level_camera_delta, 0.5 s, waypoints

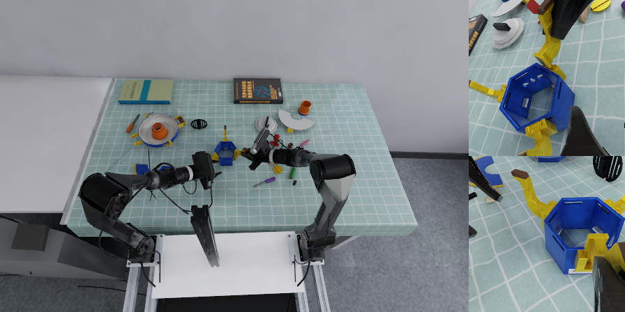R 58 865 543, -77 49 40, 47 1 89, 9. L -56 860 472, 69 53 49, 24 48 -85, 37. Camera 968, 1 85 52, 100 -2 0

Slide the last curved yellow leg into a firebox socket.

R500507499501499500491 L501499501500500500501
